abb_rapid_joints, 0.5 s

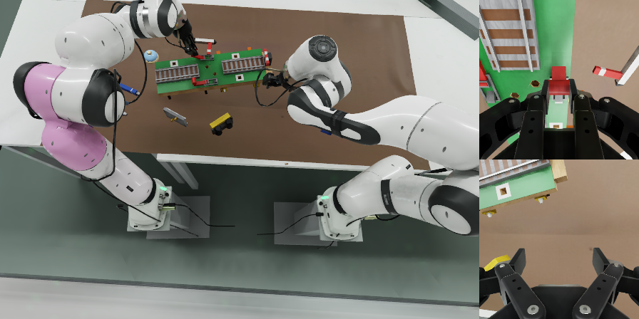R joints 36 -29 4 -148 -2 139 45, 354 -105 194, 29 18 -94, 0 -98 -18, 82. L joints -41 0 23 -122 -15 129 -108, 547 231 134, 5 -24 -97, 98 22 0, 25. Camera -195 18 1042, 30 1 -95, 5 -100 1
T_ROB_R: MoveAbsJ [36.2,-29.2,4.3,-148.3,-2.5,138.5,45.2], vmax, fine, tool0;
T_ROB_R: g_MoveTo 81.6;
T_ROB_L: MoveAbsJ [-40.9,0.4,22.5,-121.8,-15.5,129.2,-108.0], vmax, fine, tool0;
T_ROB_L: g_MoveTo 24.6;

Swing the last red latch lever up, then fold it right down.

T_ROB_R: g_MoveTo 82.1;
T_ROB_L: MoveAbsJ [-40.1,-0.2,23.2,-125.9,-17.7,132.7,-103.9], vmax, fine, tool0;
T_ROB_L: g_MoveTo 0.2;
